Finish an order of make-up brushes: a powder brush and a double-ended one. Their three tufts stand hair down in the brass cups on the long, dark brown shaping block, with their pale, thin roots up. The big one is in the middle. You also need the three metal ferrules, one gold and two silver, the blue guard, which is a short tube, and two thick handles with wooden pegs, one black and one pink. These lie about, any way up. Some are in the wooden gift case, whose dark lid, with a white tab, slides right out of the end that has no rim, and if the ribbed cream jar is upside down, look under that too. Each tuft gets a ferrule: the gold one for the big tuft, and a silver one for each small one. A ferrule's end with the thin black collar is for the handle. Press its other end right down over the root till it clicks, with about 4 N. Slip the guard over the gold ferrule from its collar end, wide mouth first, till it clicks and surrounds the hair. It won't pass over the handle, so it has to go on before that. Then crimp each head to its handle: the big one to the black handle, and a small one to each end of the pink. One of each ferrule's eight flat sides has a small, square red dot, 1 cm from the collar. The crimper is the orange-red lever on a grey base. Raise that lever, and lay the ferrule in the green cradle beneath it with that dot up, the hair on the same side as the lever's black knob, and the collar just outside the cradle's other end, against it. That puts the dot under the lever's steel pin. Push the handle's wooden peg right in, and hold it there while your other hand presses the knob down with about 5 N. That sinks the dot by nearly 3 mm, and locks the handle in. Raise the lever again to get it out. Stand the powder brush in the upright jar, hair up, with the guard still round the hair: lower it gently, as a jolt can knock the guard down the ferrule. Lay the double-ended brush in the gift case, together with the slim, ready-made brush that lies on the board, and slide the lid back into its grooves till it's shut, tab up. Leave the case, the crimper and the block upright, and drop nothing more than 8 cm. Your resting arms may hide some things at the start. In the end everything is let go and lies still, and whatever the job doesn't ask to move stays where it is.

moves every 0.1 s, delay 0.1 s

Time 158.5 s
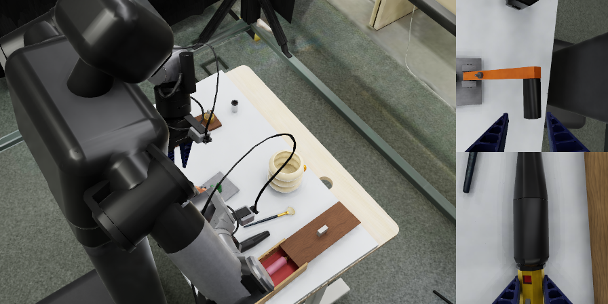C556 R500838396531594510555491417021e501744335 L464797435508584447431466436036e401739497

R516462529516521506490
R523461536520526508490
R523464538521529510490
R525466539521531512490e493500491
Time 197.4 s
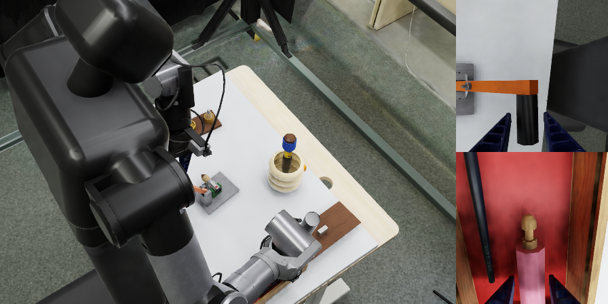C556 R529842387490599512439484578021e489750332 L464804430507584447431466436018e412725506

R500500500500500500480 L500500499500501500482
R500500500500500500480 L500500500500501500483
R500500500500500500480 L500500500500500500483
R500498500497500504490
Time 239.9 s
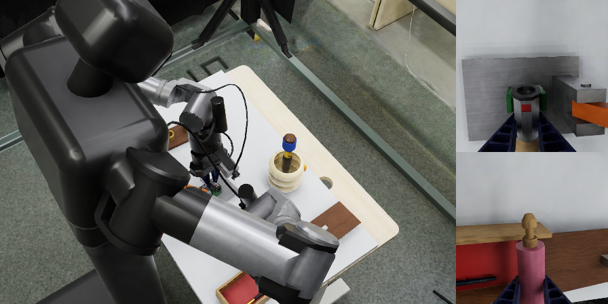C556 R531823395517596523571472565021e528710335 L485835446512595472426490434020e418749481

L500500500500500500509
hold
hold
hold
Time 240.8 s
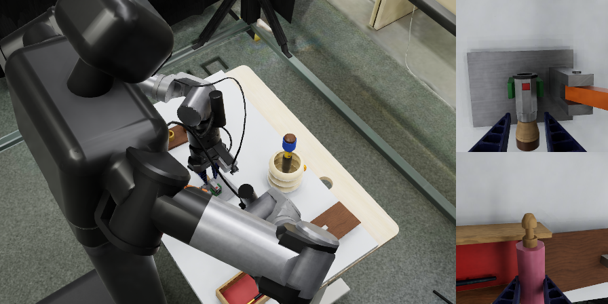C556 R531823395517596523571472565021e528710335 L482826447511595471426489434032e415747485

L488443492495499500500
L482444488492499501500
L475448483490499502500
L472451482489498502500
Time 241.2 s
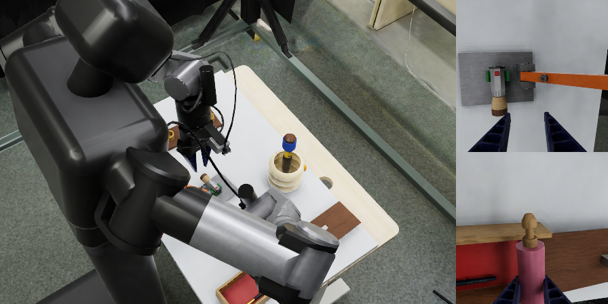C556 R531823395517596523571472565021e528710335 L475803442509591461427479434032e410743491

L468468479488498503500
L467485479488498503500
L480508483492499502500
L495524488
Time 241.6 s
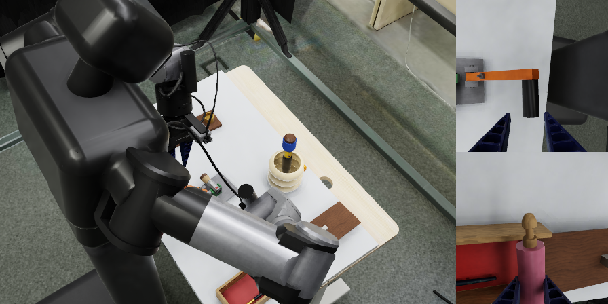C556 R531823395517596523571472565021e528710335 L463796434507584447429466438032e402743492

L500523490
L499515491
L500509495
L499507496
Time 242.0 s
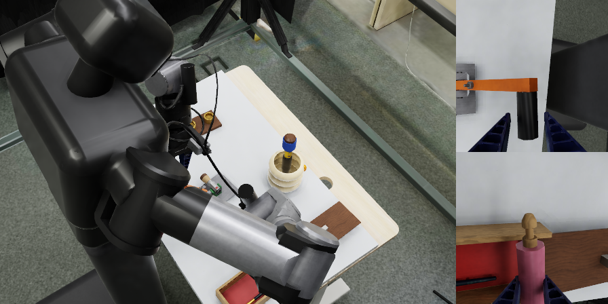C556 R531823395517596523571472565021e528710335 L463803430507584446430466438032e400745489

L500504499
hold
hold
hold
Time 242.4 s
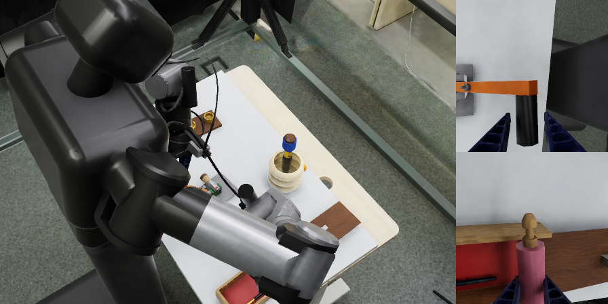C556 R531823395517596523571472565021e528710335 L463804430506584447430466438032e400746489

L500500500500500500467
L500500500500499500467
L505496505500499500482
L511492509500500500483
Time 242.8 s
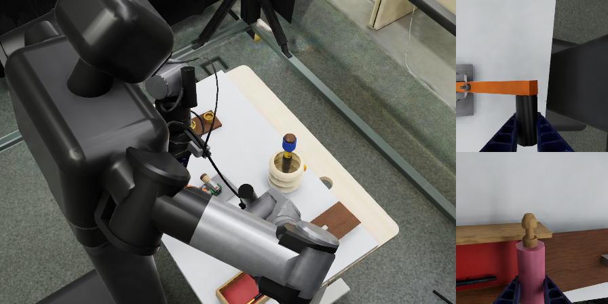C556 R531823395517596523571472565021e528710335 L464803430507584446430465437018e402745489

L519489518501500500483
L525488523501500500483
L529492527
L530496528
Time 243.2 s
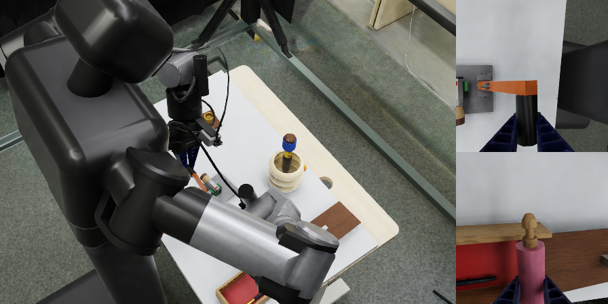C556 R531823395517596523571472565021e528710336 L473799438506584447430466438018e409743492

R491499509 L530502528
R482498519 L529507528
R467502536 L527513527
R461506543 L526517526
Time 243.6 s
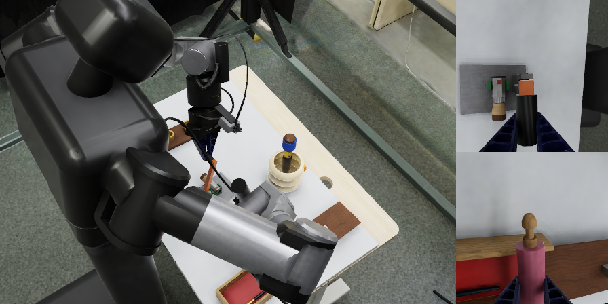C556 R525824402517596522571472564021e527715342 L485802449506585447429466438018e418741492

R457513546 L524522524503499498490
R460517544500501500490 L522526523506499494490
R461522541 L519530519507499492490
R464526540e470537537 L516533515508499492490
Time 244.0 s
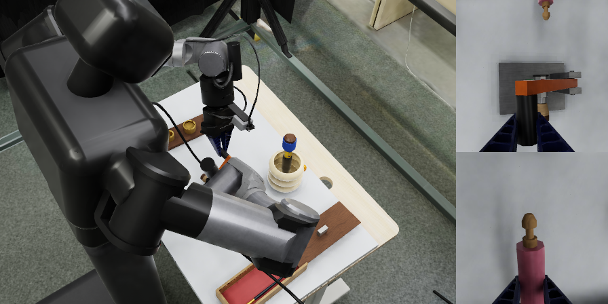C556 R507830421517596523572472564021e522728358 L494813458513587453428476435018e422741490

R475517527e477525523 L510531509507500493490
R485506515 L505527505506500494490
R494501509 L502519502504500496490
R495500507 L500512500
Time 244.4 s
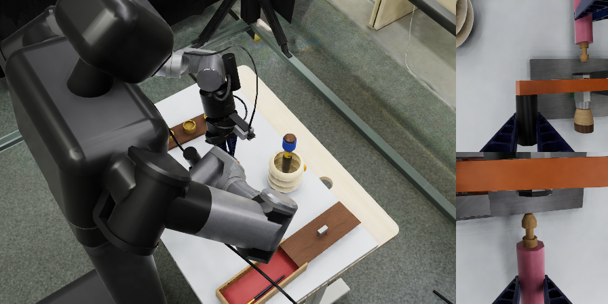C556 R500835429517596522572473564021e515736367 L498824461522589461426489434018e421743488

R498500503 L499506499
R499499502 L498503498
L498501498
L498501498
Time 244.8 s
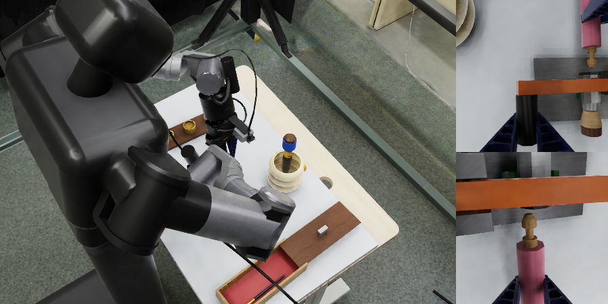C556 R499835430517596522572472564021e514736368 L498825461522589461426489434018e421744487

L498501498
L498501498
L498501498
L499501498
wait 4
R498500502
R496500505
R497500505
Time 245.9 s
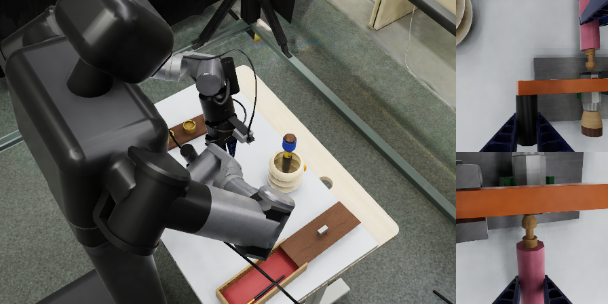C556 R498834431517596522572472564021e514736369 L498825461522589461426489434018e421744487

R498500504
R497500504
R496500505
R496501505
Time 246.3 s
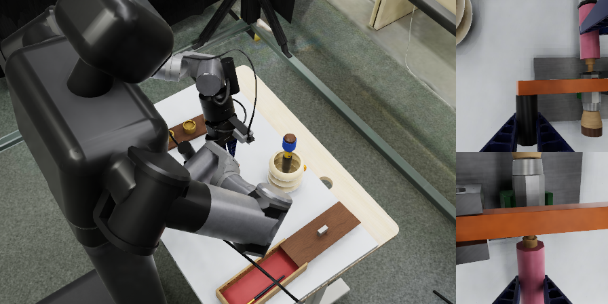C556 R497834433517596523572472564021e513737371 L498825461522589461426489434018e421744487

R497501504
R497500504
R497500504
R496500505
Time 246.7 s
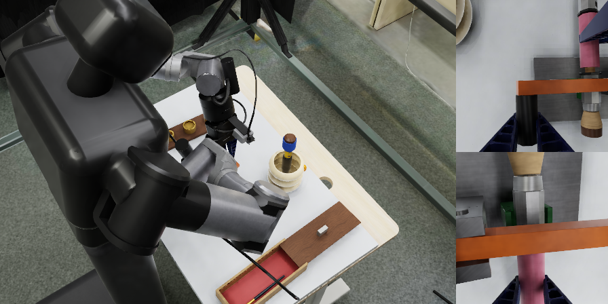C556 R495834435517596523572472564021e512738373 L498825461522589461426489434018e421744487

R497500503
R497500503
R497501504
R498500503
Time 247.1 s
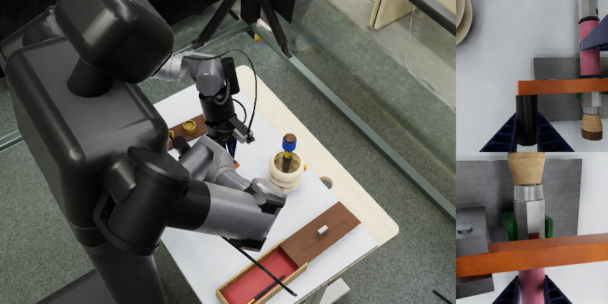C556 R494834436517596522572472564021e511738374 L498825461522589461426489434018e421744487

R499500502
R499500502
R499500502
R498500502
R498500502
R499500502
R499500502
R499500502 L500502500
R499500502 L500504500
R499500502 L501506500
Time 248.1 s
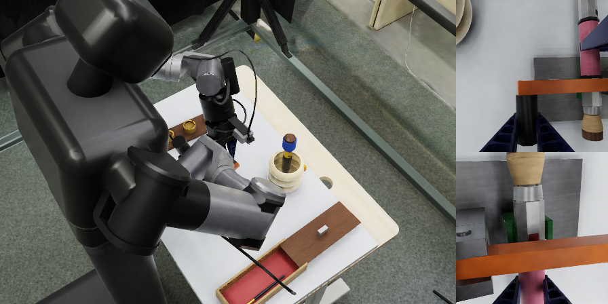C556 R494835436517596522572473564021e510738374 L498826461522589461426489434018e421744487

R499500502 L501506500
R499500502 L501505500
R499500502 L501505500
R499500502 L501506500
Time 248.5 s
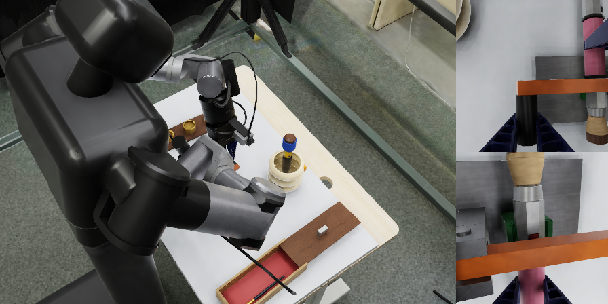C556 R494835436517596522572473564021e510738374 L498828461522589461426489434018e422744486

R499500502 L500505500e502496505
R499500502 L500504499e501495506
R499500502 L500504500
R498500502 L500505500
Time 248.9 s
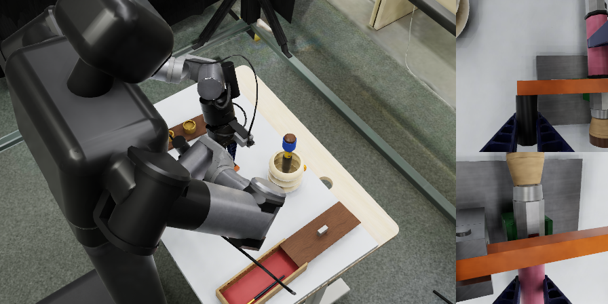C556 R494835436517596522572473564021e510738374 L498830461522589461426489434018e423743487

R498499502 L500505499
R499499502 L500505499
R499500502 L500504500
R499500502 L500502500
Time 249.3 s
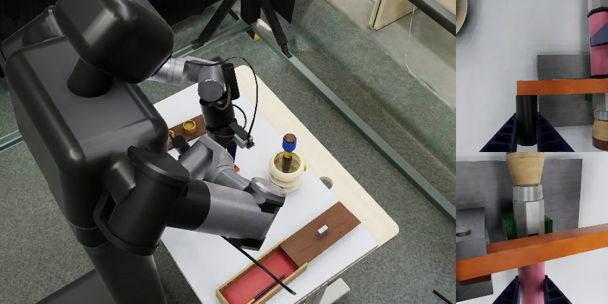C556 R494835436517596522572473564021e510738374 L498832461522589461426489434018e423743486

R498499502
R498499502
R499500502
R499500502
R498499502
R498499502
R499500502 L500501500
R499500502 L500502499
R498499502 L500502499
R498499502 L500502500
R499500502
R499500502
R498499502
R498499502
R499500502
R499500502
R498499502
R499499501 L501495500
R500499499 L501488500
L500478499499500500490
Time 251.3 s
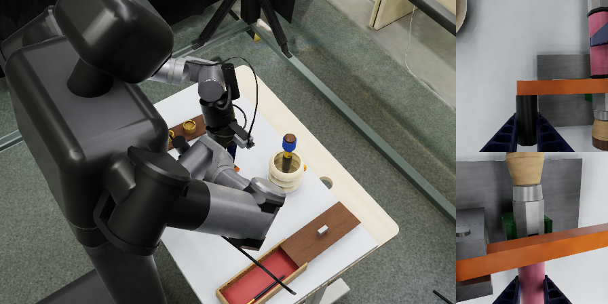C556 R494834436517596522572473564021e510738374 L498830461521589461426488434018e423743487

L500471499498500501490
R501499500 L498470497496500503490
R501497500 L497471496495501505490
R502494499 L496477495496500505490
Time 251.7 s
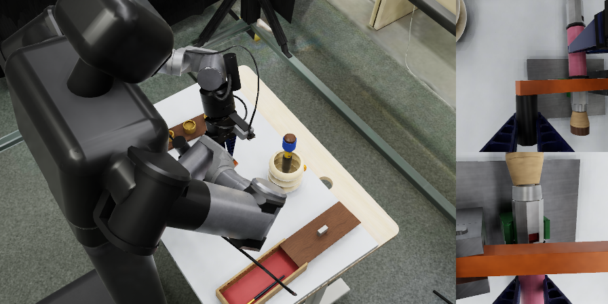C556 R494834436517596522572473564021e511738374 L496819459516588456427480435018e423740490

R503491499 L496482496497500504490
R505492495 L498488498
R507495492 L499493500499500500490
R515498483 L499494501499499501490
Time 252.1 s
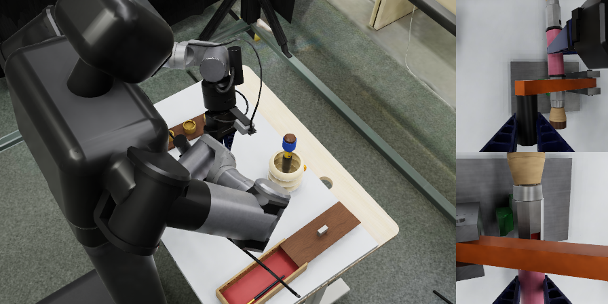C556 R496831435517596523572472564021e514736370 L494814457512587453427475436018e424739492

R522498476 L499493500498499501490
R530499466 L498490498498500502490
R531500463 L496487497498500502490
R519501476 L495488496498500502490
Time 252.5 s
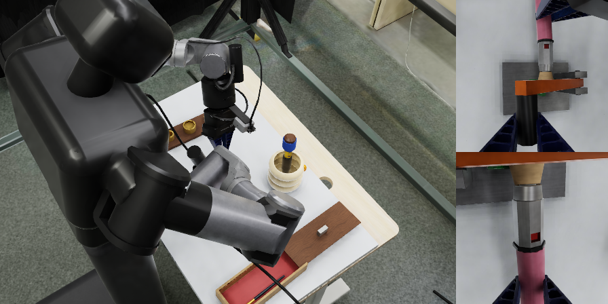C556 R507830423517596523572472564021e519732362 L492810455508586450428470437018e424738492

R504501492 L495490497497499502490
R497500499 L498494500
R498500498 L501498502
L502499503
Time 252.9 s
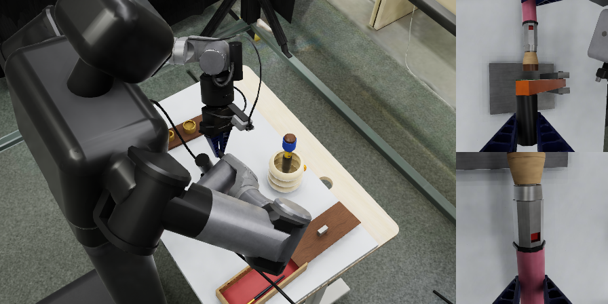C556 R508830421517596523572472564021e521730358 L490808454506585447429467438018e424738493

L502499503
L502499502
L502499502
L502500502
L502500502
L502500501
L502499501
L502499501
L502499501
L502499501
L502499501
L502500501
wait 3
L501499501501500500520
L500499501501500500520
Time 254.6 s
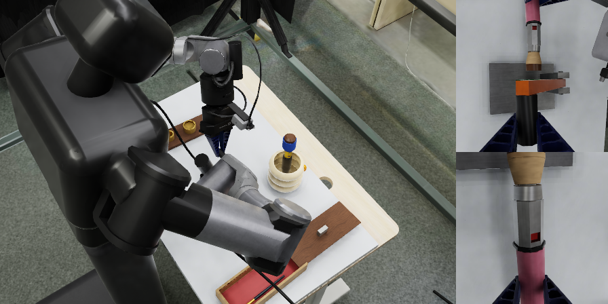C556 R508830420517596522572472564021e521730357 L491807454507585448430467437021e424737494

R502496492500509504490 L498491505500500500515
R504492484500518507490 L496485510
R507489474499528511490 L496473517
R506488467499535514490 L495465521
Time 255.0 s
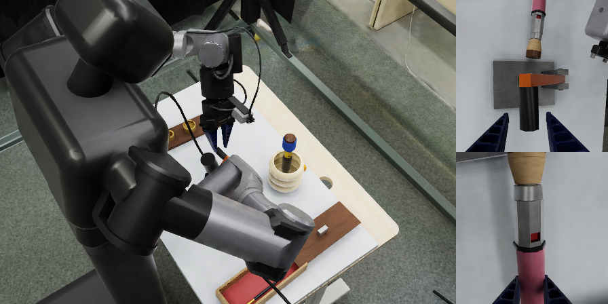C556 R509828413512598518588481544021e522728351 L491801458508585448430467437036e423735496

R509490463498538513490 L496467521
R507492463497539513490 L495472517
R507494463496540512490 L496481512
R509496464495540511490e494494470 L497488508
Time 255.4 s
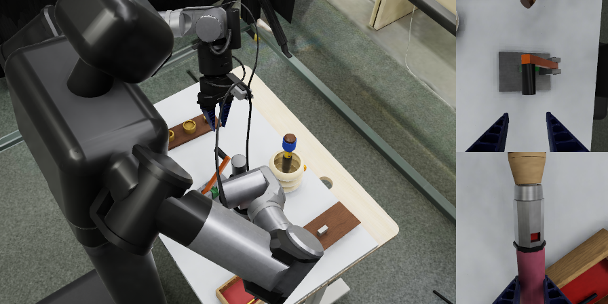C556 R511824397501600509599501487021e522724338 L490788466508585448430468437036e422730501

R509499463493540510490e493496473 L497496503
R511500461492541509490 L497500501
R509502467492535507490 L497501500e499493505
R509505472493529505490 L497501500e499492506
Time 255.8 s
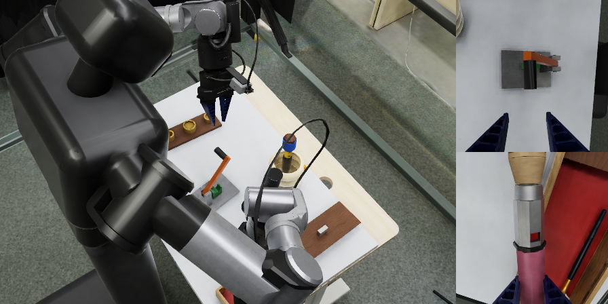C556 R514824381490599501576508435021e520721329 L490787466508585447430468437036e422728502

R505505482495519503490 L497502501
R505504487496513502490 L497503499
R501501496499506501490 L497502499
R501500499 L497502499
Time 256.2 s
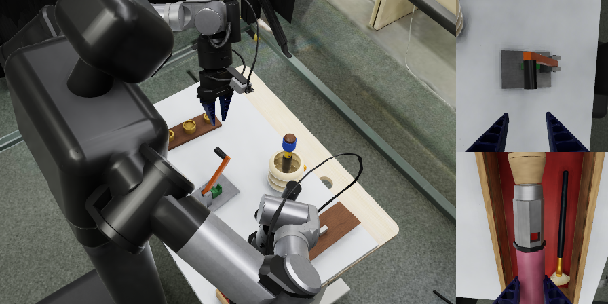C556 R515826375486599498561507421021e519721326 L490787467508585448430468437036e422726503

L497502499
L497502500
L497502500
L497502500
L497502500
L497501500
L498501499
L498502499
L498502499
L498502499
L498501499
L498501499
L498501500
L498501500
L498501499
L498501500
L498501500
L498501500
L498501500
L498501500
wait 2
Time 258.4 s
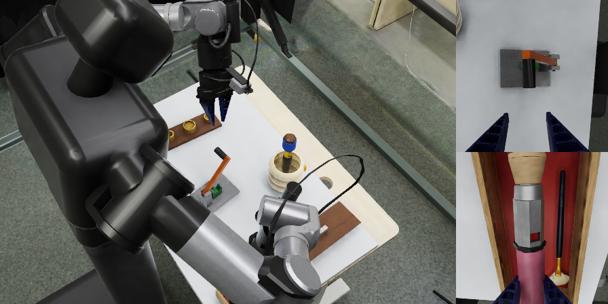C556 R515826375486599498561507421021e519721326 L489787467507585448430467437036e422726503

hold
R500505500
R500510500
R499515499
R499518499499500501490
R499518499
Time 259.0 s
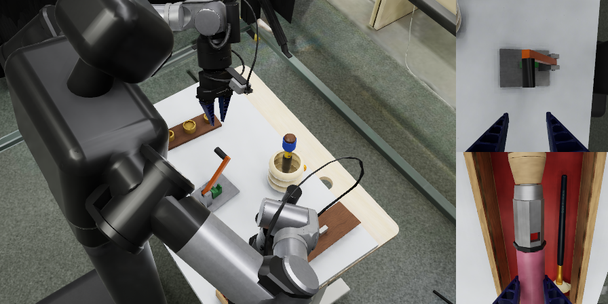C556 R516831376486599498561507421021e518723328 L489787467507585448430467437036e422726503

R500517500
R502512501
R504507503
R506503505
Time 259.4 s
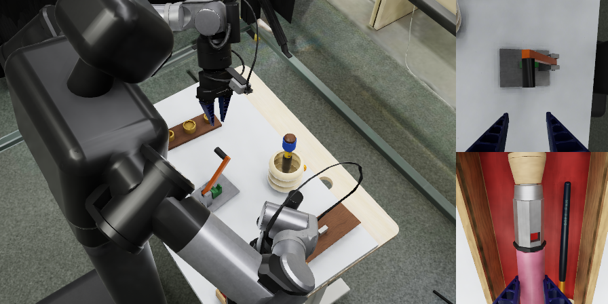C556 R516836376486599498560507420021e517726330 L489787467507585448430467437036e422726503

R506502506
R505504504502499498490
R504505503503499496490
R501508501504500494490
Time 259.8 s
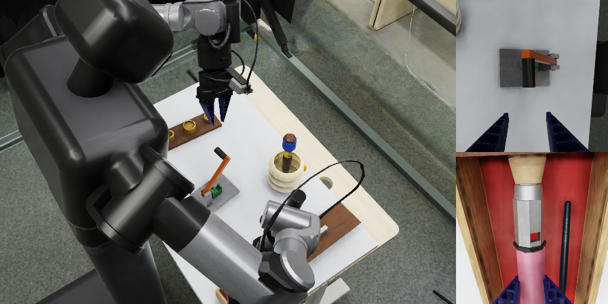C556 R519837378489599500561507421021e517727330 L489787467507585448430467437036e422726503

R499510500506500492490
R497509498506499494490
R496508498505499495490
R499506499503500496490
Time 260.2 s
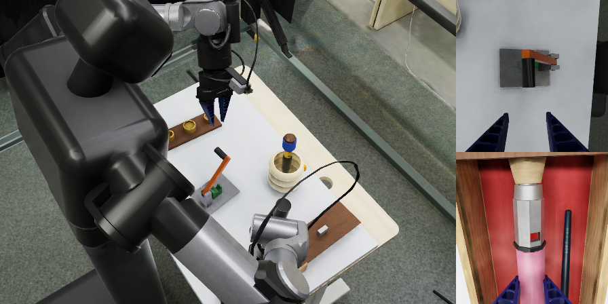C556 R520841378500600509562507422021e514728326 L489787467507585448430467437036e422726503

R497504499
R499502499
R500501499
R500501499
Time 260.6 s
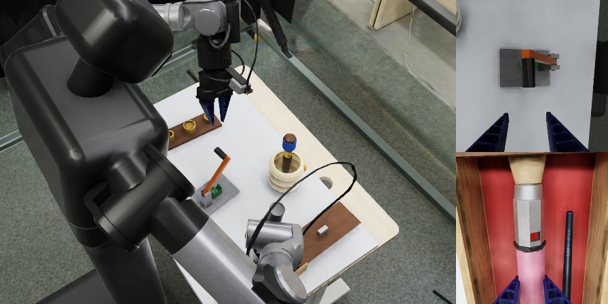C556 R519841379501600510562507422021e513728325 L489787467507585448430467437036e422726503

R500501499
R500501499
R500501499
R500501499
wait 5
R500501499500500499514
R500500499500500499509
R498486498500500500506
R498472498
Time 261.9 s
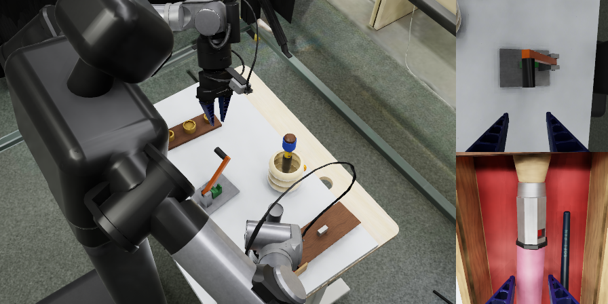C556 R519840377501600509562506422030e514726324 L489787467507585448430467437036e422726503

R506465504
R511463511
R514472514
R511482512
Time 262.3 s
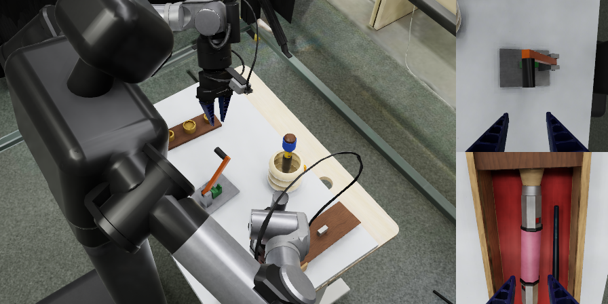C556 R522827379501600509561506421029e517720322 L489787467507585448430467437036e422726503

R505491507
R503496503
hold
hold
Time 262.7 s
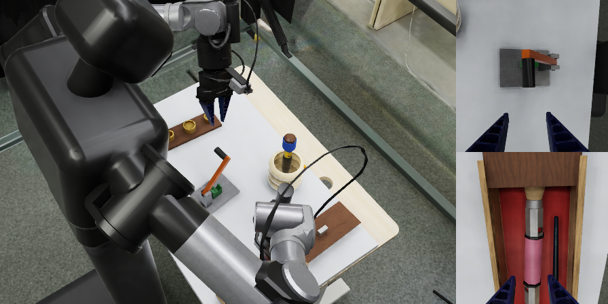C556 R524825381501600510562507422029e518719323 L489787467507585448430467437036e422726503

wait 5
R507500506500508501512
R514500512500517501512
R525501520500527501506
R530502524500535502500
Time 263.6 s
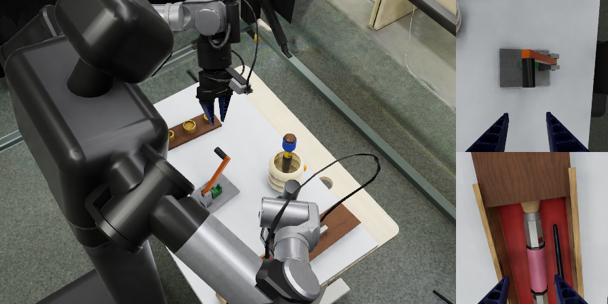C556 R529825385502600509541508409041e519721327 L489787467507585448430467437036e422726503

R535501526500538502500
R534502526500538502500
R535502527500539501500
R534502527500539501500
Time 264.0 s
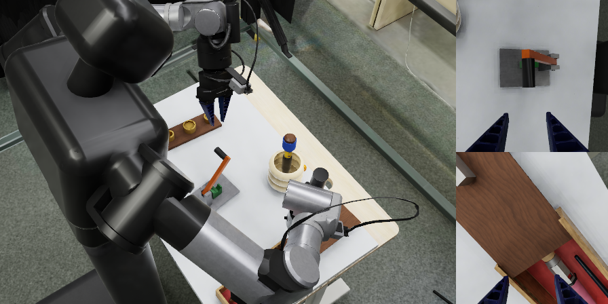C556 R543825396504600508485508402041e520726338 L489787467507585448430467437036e422726503

R534501526500539501500
R535501526500539501500
R530501522501533501500e498509535
R524501518501527501500e497506531
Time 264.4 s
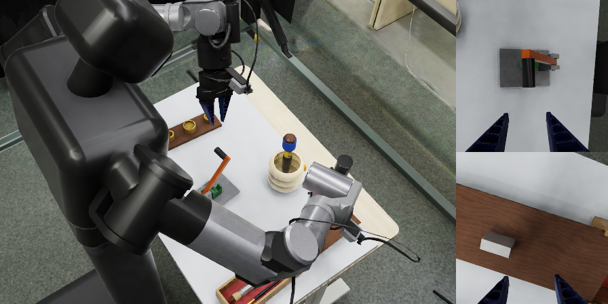C556 R557825407506600506436509424041e521730351 L489787467507585448430467437036e422726503

R515502511500520501500
R511501508500512500500
R505501503500506500500
hold
